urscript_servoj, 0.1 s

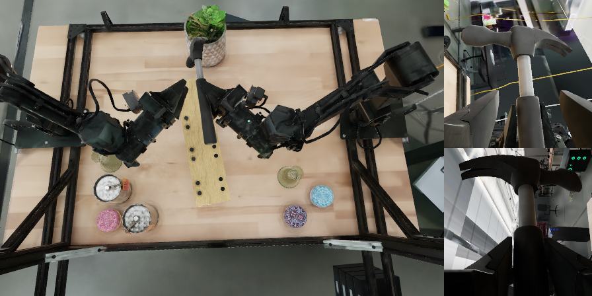R joints 20 109 59 67 62 76, -7 14 283, 67 73 14, 10 10 -99, 25. L joints -24 98 43 76 -71 -59, -7 61 283, 73 -67 12, -20 -4 98, 48. Camera -277 -15 809, 24 -1 -97, -3 -100 0
servoj([0.3471, 1.8943, 1.0299, 1.1629, 1.0811, 1.3210]) # right
rq_move(176) # right
servoj([-0.4127, 1.7033, 0.7458, 1.3344, -1.2449, -1.0314]) # left
rq_move(101) # left

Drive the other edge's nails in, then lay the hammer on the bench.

rq_move(255) # right
servoj([-0.4077, 1.7319, 0.7834, 1.3508, -1.2701, -1.0526]) # left
rq_move(103) # left
